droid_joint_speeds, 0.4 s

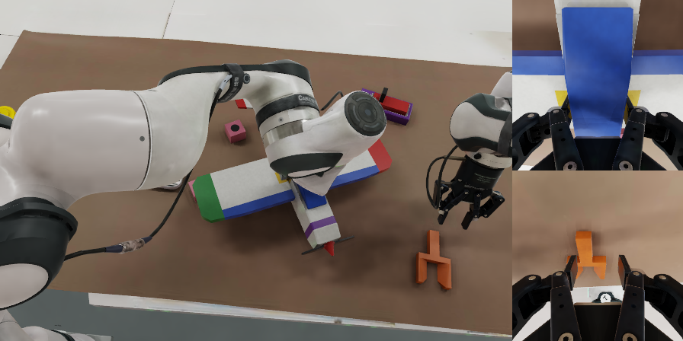R joints 11 -2 -16 -136 2 105 3, 355 -423 66, -48 7 -87, -13 -99 0, 50. L joints -39 18 -22 -103 28 118 85, 424 -66 112, 24 17 -96, -42 91 6, 57. Camera -4 8 856, 49 3 -87, 9 -100 2

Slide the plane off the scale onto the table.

[0.00, 0.00, 0.00, 0.00, 0.00, 0.00, 0.00, 0.43, 0.01, 0.02, 0.00, -0.04, 0.03, 0.05, -0.02, 0.81]
